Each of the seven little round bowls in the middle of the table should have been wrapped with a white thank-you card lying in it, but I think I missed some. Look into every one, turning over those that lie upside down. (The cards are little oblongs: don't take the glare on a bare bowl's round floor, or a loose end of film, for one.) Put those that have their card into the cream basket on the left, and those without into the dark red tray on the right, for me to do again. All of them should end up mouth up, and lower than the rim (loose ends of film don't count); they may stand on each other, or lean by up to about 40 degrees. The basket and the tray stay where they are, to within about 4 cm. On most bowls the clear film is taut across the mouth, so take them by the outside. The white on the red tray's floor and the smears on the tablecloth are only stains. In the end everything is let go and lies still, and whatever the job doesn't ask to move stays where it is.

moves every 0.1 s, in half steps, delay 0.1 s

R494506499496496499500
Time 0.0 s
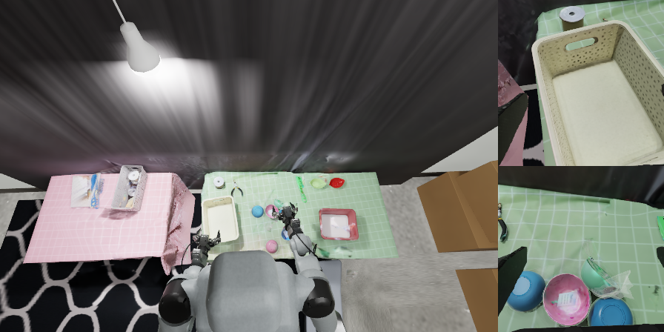C566 R541839343484559579598501520101e574782195 L441841309510560579599498490101e420760165

R488514500493492495500
R476526499486484490500
R463542497480478487500e549508562
R456548502475472483500e559512587
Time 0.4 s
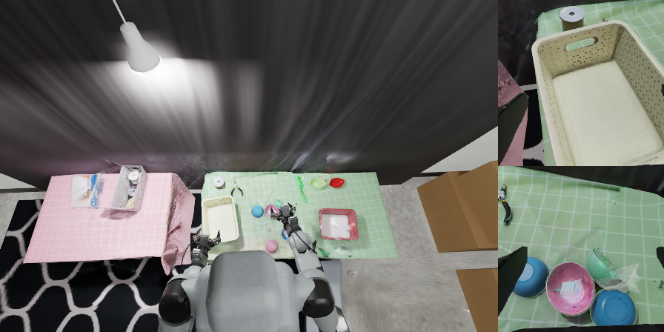C566 R537844342481566572596498528101e580782202 L441841309510560579599498490101e420760165

R449556499471466482500
R446556502473466482500
R457564498472462474500
R451564497470462476500e572404748
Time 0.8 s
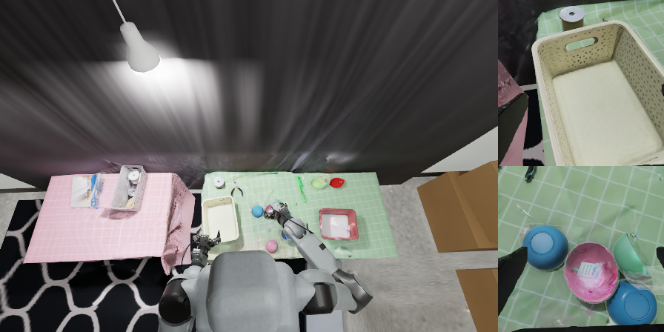C566 R526855341475582552587496548101e602776233 L441841309510560579599498490101e420760165

R460560504472462476500e520404740
R467558507474464475500e480410715
R475554510476468475500e448418689
R480540513483474480500
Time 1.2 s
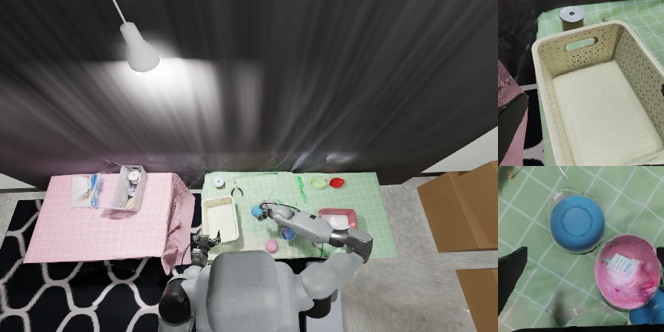C566 R515867339477594526572498569101e606759276 L441841309510560579599498490101e420760165

R488534512488480484500
R495526505490488489500
R497516507495492493500
R503510504497496496500e484482527
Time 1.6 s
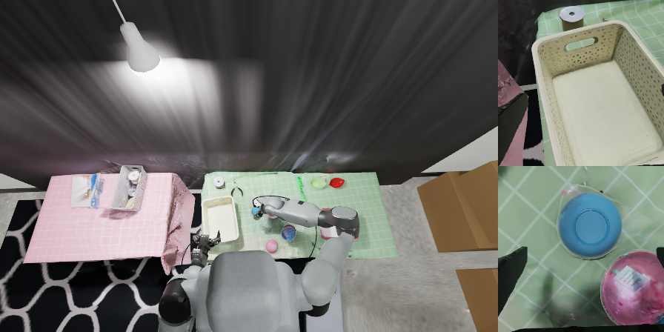C566 R511873340483597515563499578101e596751296 L441841309510560579599498490101e420760165

R502504502e492486515
R504502501
hold
hold
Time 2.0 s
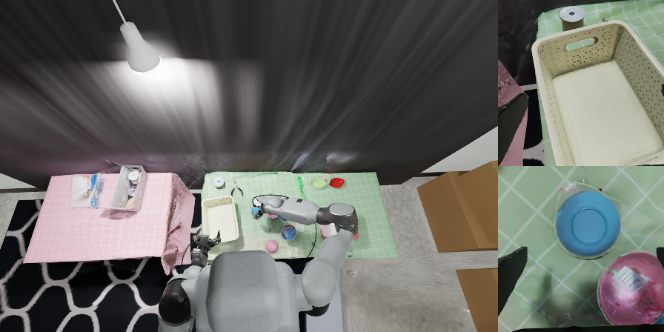C566 R511874340484598514562499579101e594749299 L441841309510560579599498490101e420760165

hold
R498512502 L504500499497500494500
R497524505 L510498501494502489500
R495542505 L505496503497502492500
R493556505500500502500e461502526 L499494504e473498508
R495556505e460498528 Le473496506
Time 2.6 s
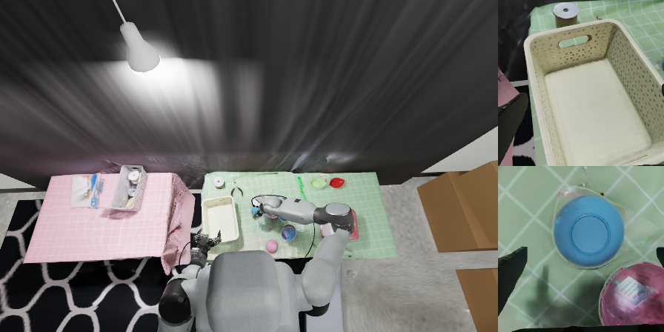C566 R509879341482597514562500579101e591751300 L442841308513562578599492489101e419760165

R507548509 L502498502
R501540510 L512496502496502488500
R499538504 L521496503491504477500
R500528502e474498516 L517492504490504473500
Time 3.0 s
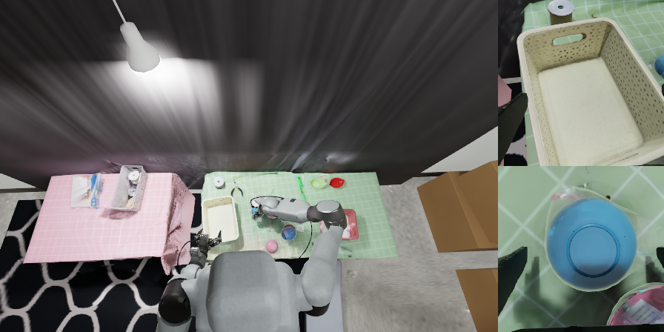C566 R508888343482597515562500579101e584753304 L444841308518563576598485489101e415760167

R502518502e477490520 L515490506490504473500
R505504503502498498460 L519494503488504471500
R504496501500500498460 L521494505485504468500
R502496498500500500469 L519496503485504468500e460510530
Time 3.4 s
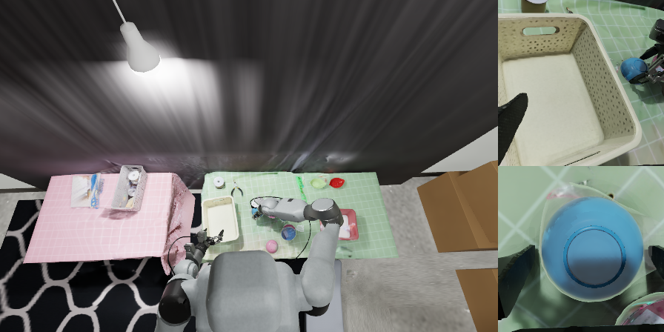C566 R508891343483597515562499579084e581752306 L450839308535563569592462488101e412762169

R500498500500500500483 L517496506485504468500e450508533
R502494502500500500483e492478515 L520500501485506468500
R502488500500500500483e493472519 L519498503485506468500
R503462504 L518500501485506468500e449506540
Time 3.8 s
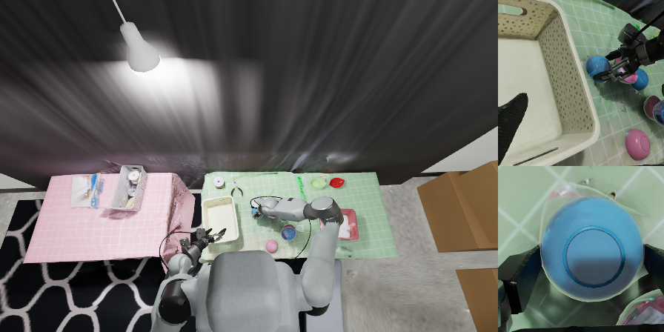C566 R508890342482597514562500578078e581750307 L456838308554559560578438490101e405765176

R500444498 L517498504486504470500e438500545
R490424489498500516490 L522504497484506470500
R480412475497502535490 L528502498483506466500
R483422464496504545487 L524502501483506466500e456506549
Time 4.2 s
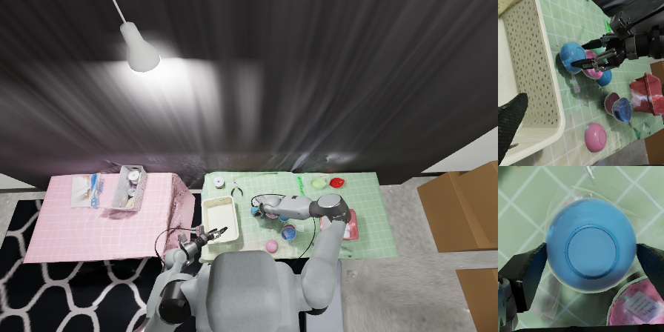C566 R507878341474596514562505578068e587743307 L461836308570549552560420496101e397766183

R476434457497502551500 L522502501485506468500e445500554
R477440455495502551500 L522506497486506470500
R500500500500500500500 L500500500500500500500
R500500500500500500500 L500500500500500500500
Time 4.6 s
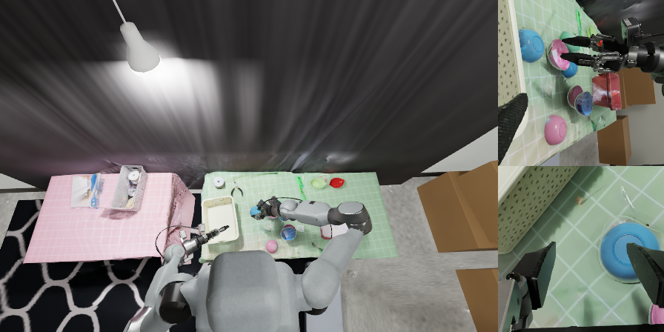C566 R504867335448585513559525577060e602738298 L466835309580538546542409501101e391768191

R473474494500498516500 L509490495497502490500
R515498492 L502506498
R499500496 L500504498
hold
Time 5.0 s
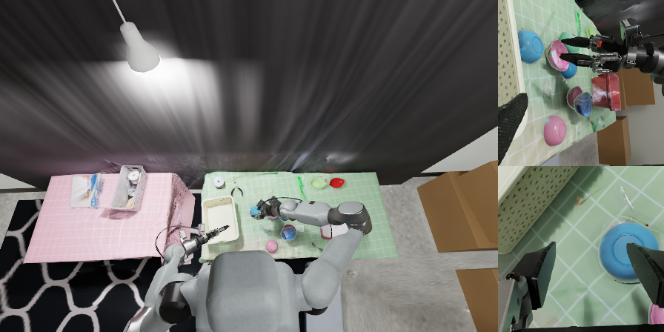C566 R502865334445583513558527577060e602738298 L466834308581536546540408502101e391768191

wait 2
R502506502499500496504
R505510503499498490500
R507520509499498478515
R512530516499498466513
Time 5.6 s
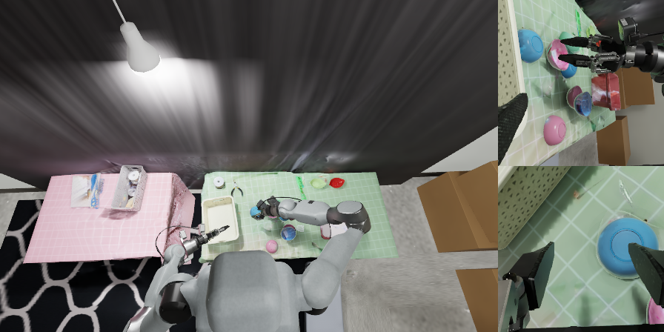C566 R503867335451586512559523577065e600739300 L467835308581536546540408502101e391768191

R510534515499496462522
R511536519501496462516
R510532517499498468518
R508526513498498474510
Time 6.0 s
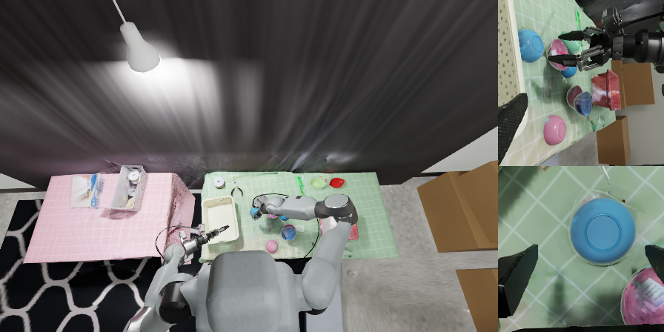C566 R506874338476596510562507578089e589739307 L467835308581536546540408502101e391768191

R508518511499498482509e450488531
R505512505501498490505e456478531
R509506509501498494500
R507502505
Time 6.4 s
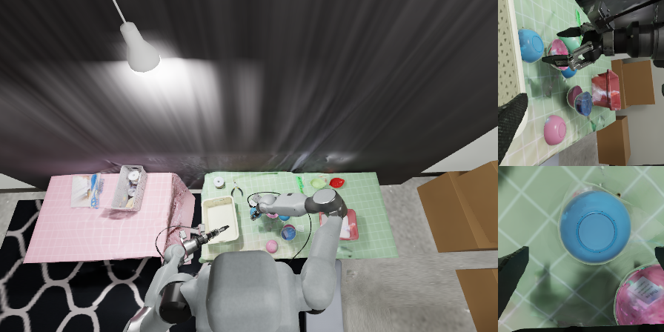C566 R507878339486599509561501579099e580738312 L466835308581536546540408502101e391768191

hold
hold
hold
R500514502
R497528505502502500500
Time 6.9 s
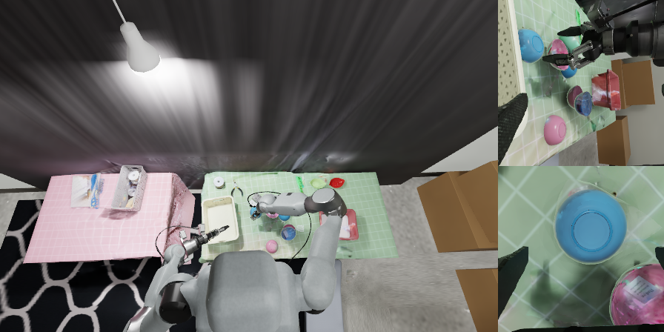C566 R507878340487599509561501579099e579738313 L466835308581536546540408502101e391768191

R497544507
R497554505e457522508
R497550507e457518508
R501544508
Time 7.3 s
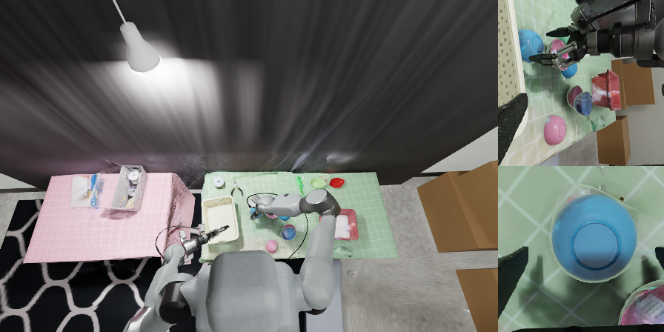C566 R506886340487599510562501578099e574742313 L466835308581536546540408502101e391768191

R503530506
R502520502
R500508502502500500460
R500500500502500500460
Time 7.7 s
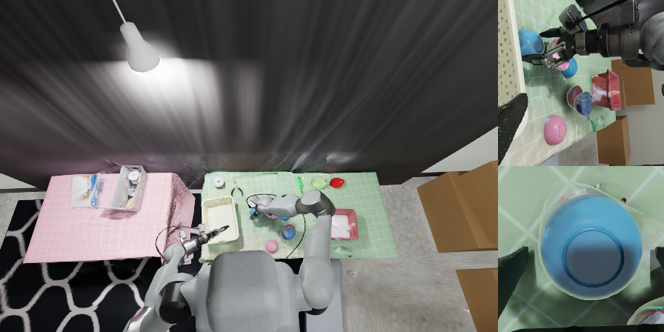C566 R506891341487599511562500578094e570745314 L466835308581536546540408502101e391768191

R499498496500500500470e493492507
R500498498500500500483e493492505
R500498502500498500483
R498500500500498500483
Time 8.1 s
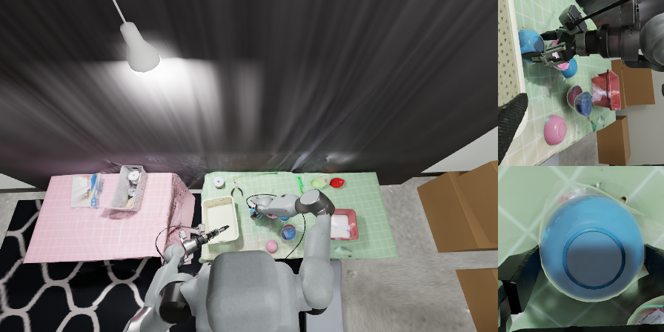C566 R506891341487599511562499578078e569744314 L466835308581536546540408502101e391768191

hold
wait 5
R500494500
R500488500
R500476500
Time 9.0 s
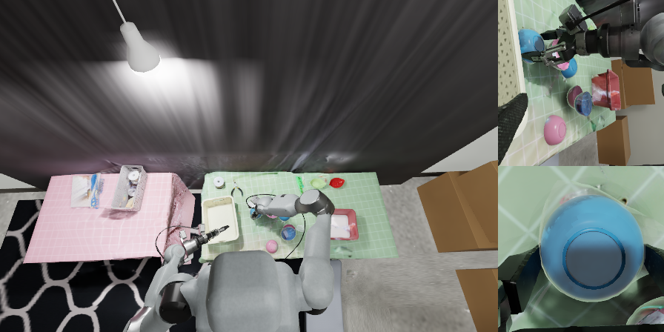C566 R506891341488599511561499579078e569744314 L466835308581536546540408502101e391768191

R502466498
R498466500
R496472499
R498486498e497482507
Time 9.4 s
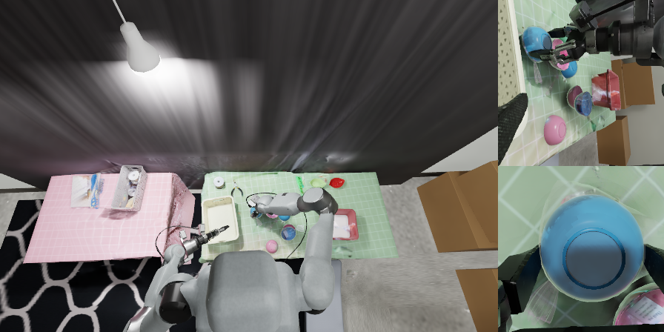C566 R506885341488599511561499579078e571740315 L466835308581536546540408502101e391768191

R500496498e495488507
hold
hold
R495498497
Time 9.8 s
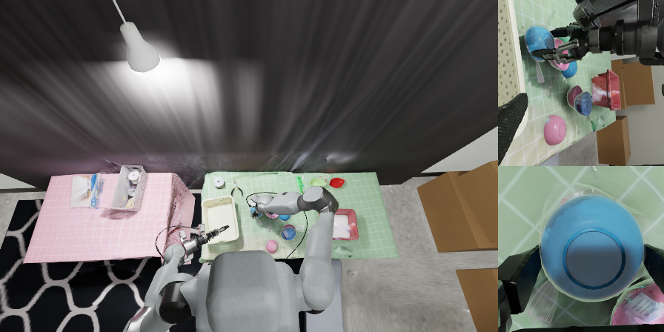C566 R506884341488599511562499579078e571738316 L466835308581536546540408502101e391768192

R495498497
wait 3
R497494496499502506490 L504500501497502496500
R495486493500502512490 L508498501495502493500
R496470484499502524490 L504498501497502494500e465486525
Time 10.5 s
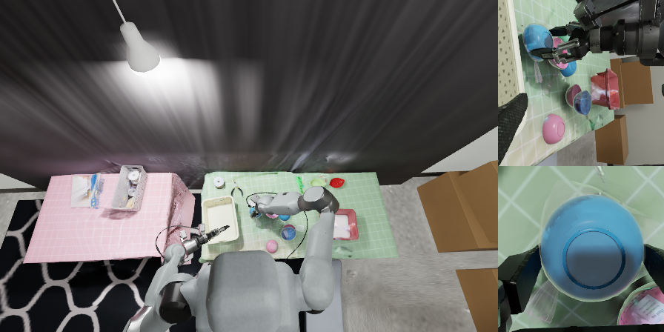C566 R505883341484598511562501578078e573737315 L467835308582536545539408503101e390768193

R488456473497504535490 Le453476527
R489446465496504543490 L507502495495504493500
R480438460497504551490 L518498495492506483500
R486438460497506551490 L518498501491506481500e474502544
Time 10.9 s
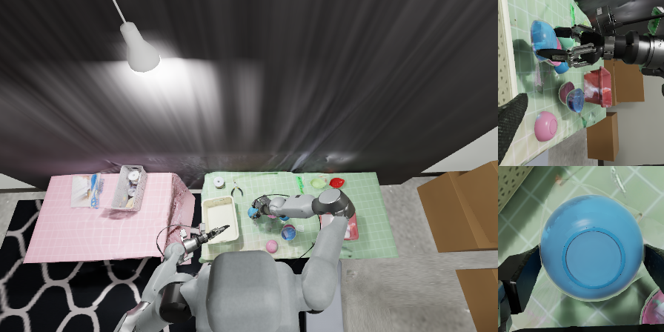C566 R501873336458590510560520577078e587734310 L468834308585532542533406505101e385766198

R486440458497506549490 L517498504489504479500e469498553
R484440456497504549490 L518502499487508480500
R484440458495504551490e558532437 L522502499487508478500
R486442460495506551490e548540437 L519498505489506477500e476502560
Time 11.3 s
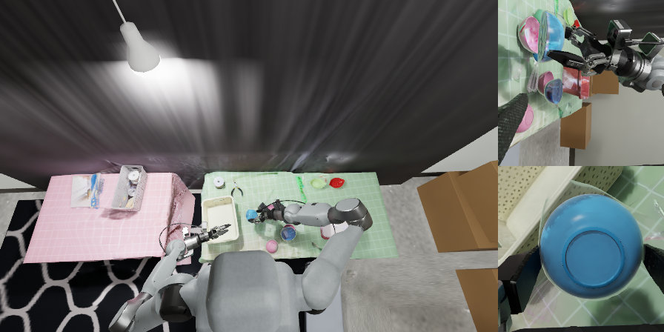C566 R496859327427568510550543575078e602736299 L472833308591521536518402512101e381768207

R491444465497508549490 L518500499489506479500e469494569
R489444463497506549490 L516504498489506481500
R489444465497506549490 L518504495489508481500
R491452467496506545490 L514502500490506485500e484496559
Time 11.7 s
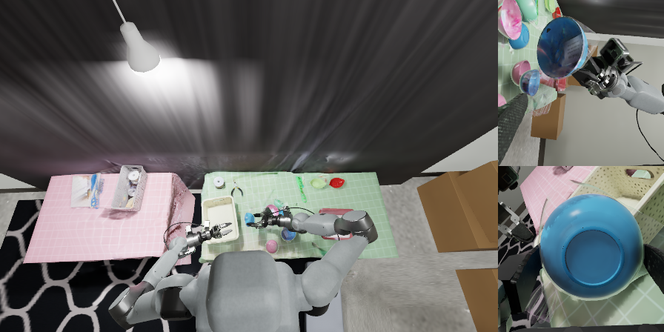C566 R492844319407535512532561572078e607744289 L476832309594509532503402519101e378768218

R494456469496504543490 L510502501492504489500
R492466475499502535490e496554460 L510502499495504491500
R493476481500504526490e496548460 L510500499495504491500e495498537
R497482490499504518490 L506500499497502492500
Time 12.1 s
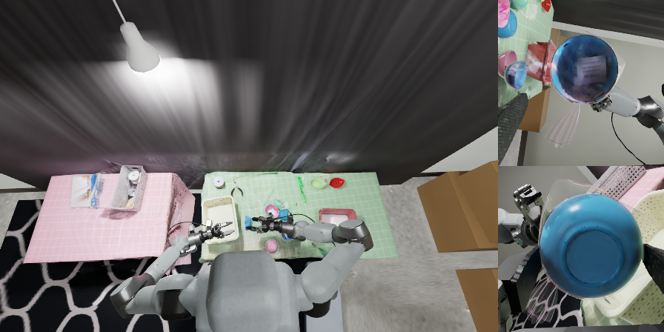C566 R490834313401507513514569571078e607754283 L478832309596502529495403525101e376768226

R497490492497502510490 L504502499
R500496500 Le495494519
Le493494519
hold
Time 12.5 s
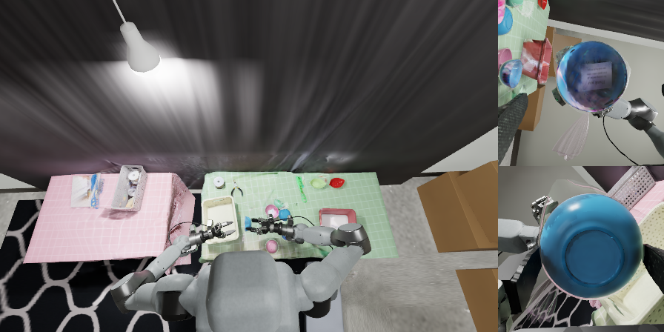C566 R489832312401500515510571570078e606757280 L478832309596500528493404526101e375767230

hold
hold
hold
hold
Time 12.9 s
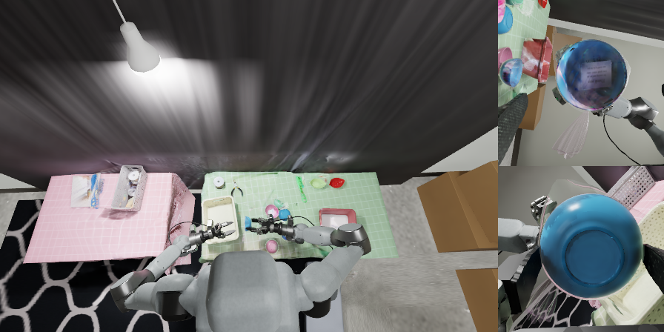C566 R489832312401500515510571570078e606757280 L479832309596500528493404526101e375767231

hold
hold
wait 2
L510498503498502498500
L523496505
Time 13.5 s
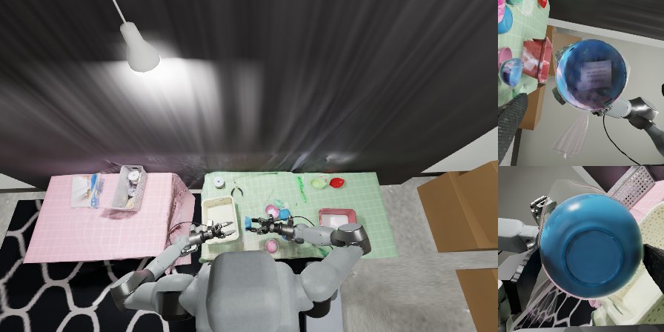C566 R489832312401500515510571570078e606757280 L479832309596500528493404526101e375767232

L542498508
L554496508e506506531
L552494511e504504540
Re504508485 L547500505
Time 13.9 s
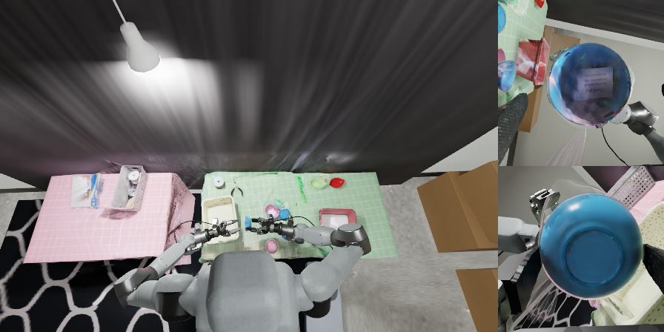C566 R489832312401500515510571570078e606758280 L487831311596500528492404527101e377769234

Re506508483 L539500507
R504502501 L535498507
L525500507e501498532
L517500504e497492535
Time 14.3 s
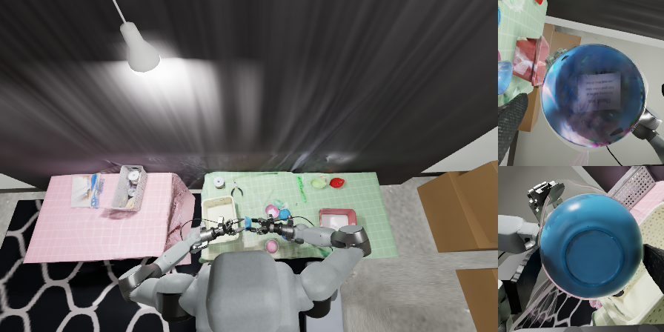C566 R489832312401500515510571570078e606758278 L494831313596500528492404527101e378771238

L505502495500502500460
L497500496500500498460
L496502499500500500469
Re503506490 L500500498500500500481e496494513
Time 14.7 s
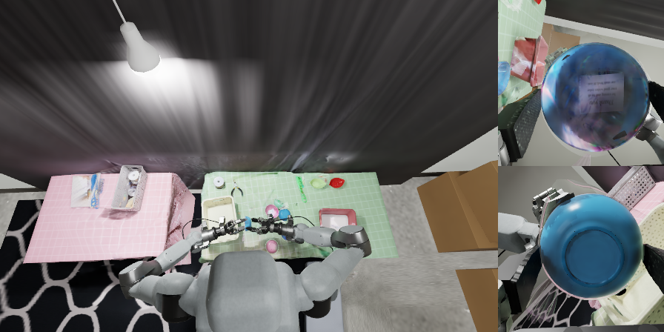C566 R489832312401499515510570570078e607758278 L495831313596499528492404527080e378769242

R502502498500500500523e504506485 L500500500500500500481e495490519
R506502499500500500523 L500500500500500500481
R516500500500500500518
R524498499500500500506
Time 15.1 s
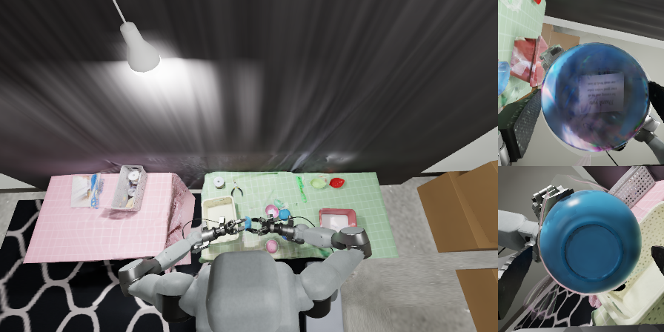C566 R490832312401500515510571570096e608759276 L495831313596499528492404527080e377768244

R554502494 L487500496e489484520
R579502491502500498500 L475500492e482476519
R594526505503498477500e544462467 L462516491501502518490
R591542517507494461500e547446475 L457528496503502532490
